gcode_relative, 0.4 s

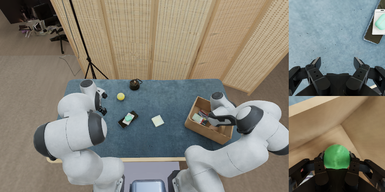R 416 -540 41, -9 -36 -93, -83 -48 27, 50. L 419 352 145, -1 0 -100, -46 -89 0, 78. Camera -136 39 1189, 56 -1 -83, 1 -100 2

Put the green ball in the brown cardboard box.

T1 G91 G1 X1.0 Y-0.3 Z-1.8 A0.2 B-0.1 C-0.1 S9.8
T2 G91 G1 X0.0 Y0.0 Z0.0 A0.0 B0.0 C0.0 S77.7
